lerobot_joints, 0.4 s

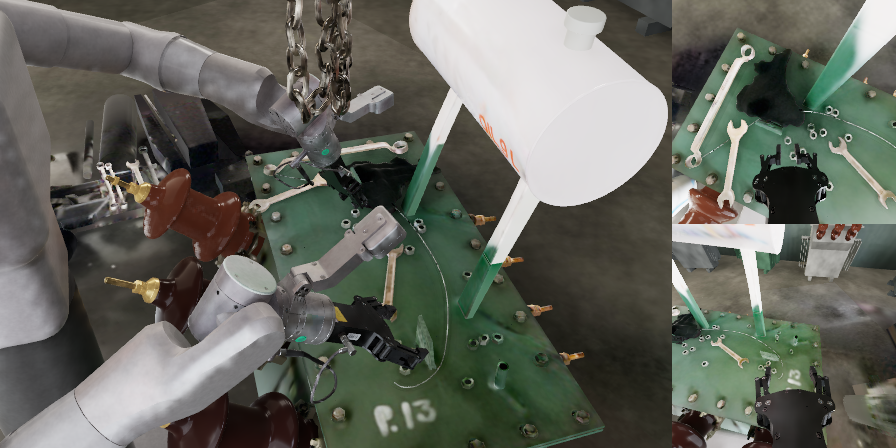R joints -6 20 -4 -126 31 62 -15, 459 -227 159, 80 10 -58, 14 -99 1, 70. L joints -56 29 68 -80 -124 17 79, 536 175 50, 39 17 -91, 40 -91 0, 26. Camera 211 -718 812, 24 72 -66, 95 -32 0
{"right_j1.pos": -6.1, "right_j2.pos": 19.8, "right_j3.pos": -3.6, "right_j4.pos": -126.1, "right_j5.pos": 31.3, "right_j6.pos": 61.5, "right_j7.pos": -14.6, "right_grip.pos": 100, "left_j1.pos": -56.1, "left_j2.pos": 29.2, "left_j3.pos": 68.4, "left_j4.pos": -79.8, "left_j5.pos": -124.3, "left_j6.pos": 17.1, "left_j7.pos": 78.9, "left_grip.pos": 37}

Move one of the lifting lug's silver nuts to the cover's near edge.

{"right_j1.pos": -6.1, "right_j2.pos": 19.8, "right_j3.pos": -3.6, "right_j4.pos": -126.1, "right_j5.pos": 31.3, "right_j6.pos": 61.5, "right_j7.pos": -14.6, "right_grip.pos": 100, "left_j1.pos": -57.5, "left_j2.pos": 29.3, "left_j3.pos": 70.6, "left_j4.pos": -79.6, "left_j5.pos": -125.5, "left_j6.pos": 16.2, "left_j7.pos": 78.2, "left_grip.pos": 38}
